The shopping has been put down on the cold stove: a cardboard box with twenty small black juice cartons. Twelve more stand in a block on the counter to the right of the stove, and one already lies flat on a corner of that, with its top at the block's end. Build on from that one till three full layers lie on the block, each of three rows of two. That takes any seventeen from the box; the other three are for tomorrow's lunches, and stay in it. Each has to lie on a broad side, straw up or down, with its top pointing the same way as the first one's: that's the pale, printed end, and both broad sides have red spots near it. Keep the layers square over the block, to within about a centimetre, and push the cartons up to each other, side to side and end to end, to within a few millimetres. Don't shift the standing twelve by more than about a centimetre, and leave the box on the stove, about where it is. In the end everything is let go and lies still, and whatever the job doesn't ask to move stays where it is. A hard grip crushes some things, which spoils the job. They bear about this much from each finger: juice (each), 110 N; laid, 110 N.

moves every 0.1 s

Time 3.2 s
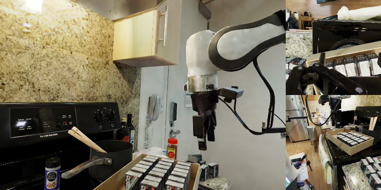C501 R553539385514599503443511418088e646451324

R490493500503505500474
R480486499505510500474
R467479499512520499477
R458473499517529499486
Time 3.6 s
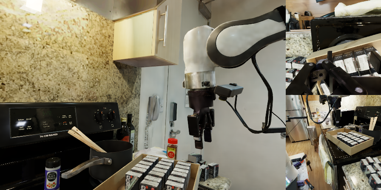C501 R548536383513599507434514426064e644451324

R450475499522539500495
R445479499525546502500
R442490498525550506500
R441500498525552509500
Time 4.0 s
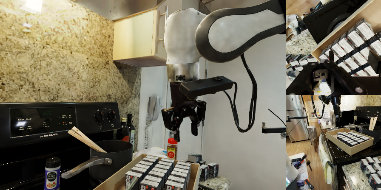C501 R533531380515596525409523467062e635450325

R444512498522551512500
R446520499519550515500
R454522500516543516500
R461521501513536515500
